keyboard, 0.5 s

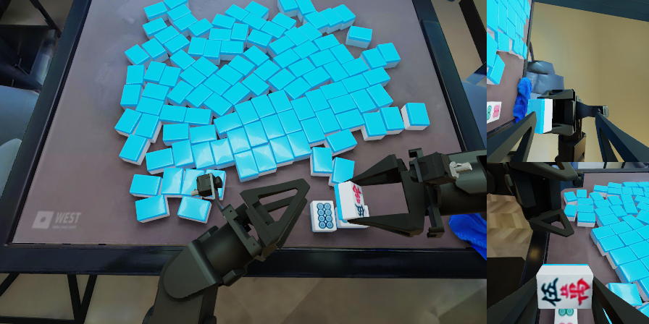R 154 363 86, -86 51 0, 1 2 100, 50. L 70 336 87, 80 -13 58, -17 -99 2, 64. Camera 485, -1 93 37, 100 1 0

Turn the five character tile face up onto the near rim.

R> d56 f44 s2 l21 x11 L> a10 r23 w9 q1 j6
